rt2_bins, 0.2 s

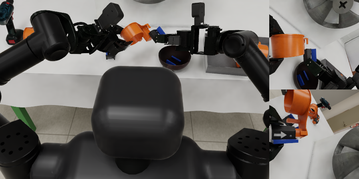R 583 -74 119, 50 81 -29, 71 -58 -40, 38. L 536 57 152, 70 -57 -42, -71 -54 -44, 47. Camera -216 -22 685, 68 5 -74, 5 -100 -2

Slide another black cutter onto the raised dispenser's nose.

0 128 129 128 128 128 128 255 128 128 128 128 128 128 248
